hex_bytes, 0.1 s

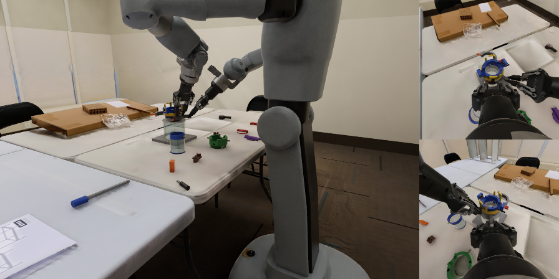R -95 256 1225, -70 71 -3, -4 0 100, 12. L -135 237 1174, -27 87 42, 84 0 54, 33. Camera 371, 0 29 96, 100 0 0

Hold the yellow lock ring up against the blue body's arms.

800800800800800800FFF7F9801782800800800A9E
